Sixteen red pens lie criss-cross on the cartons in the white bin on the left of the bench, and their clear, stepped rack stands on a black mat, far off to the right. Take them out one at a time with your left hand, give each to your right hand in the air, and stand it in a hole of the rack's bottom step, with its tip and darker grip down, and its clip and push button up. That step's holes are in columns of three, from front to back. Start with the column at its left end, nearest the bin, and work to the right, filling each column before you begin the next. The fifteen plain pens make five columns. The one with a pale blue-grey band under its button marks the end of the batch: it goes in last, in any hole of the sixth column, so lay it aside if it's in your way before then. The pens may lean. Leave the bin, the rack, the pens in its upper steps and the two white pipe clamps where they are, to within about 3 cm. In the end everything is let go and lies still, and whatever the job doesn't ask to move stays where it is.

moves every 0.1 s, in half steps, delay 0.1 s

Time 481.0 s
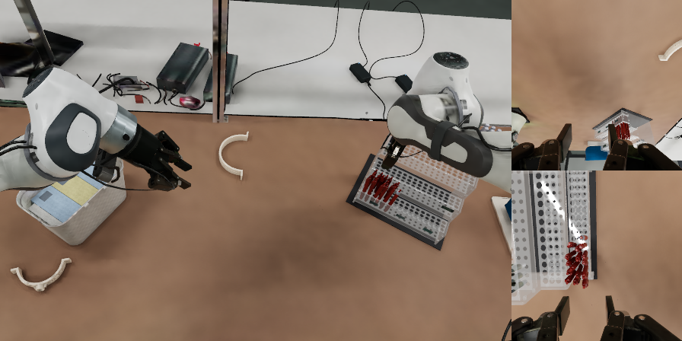C555 R610713411501600500449500414044e625614295 L478690377564577503495500600044e376610277

hold
hold
hold
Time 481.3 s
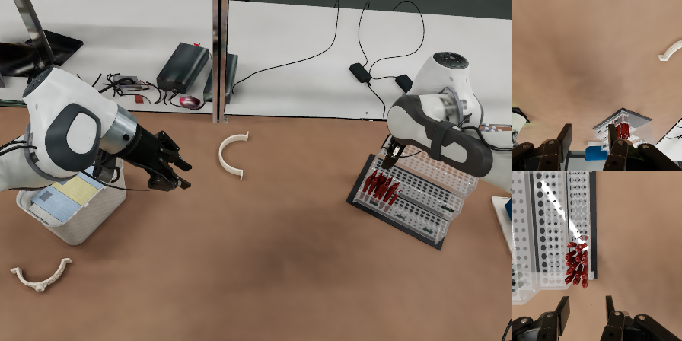C555 R610713411501600500450500414044e625614295 L478690377564577503495500600044e376610277

done
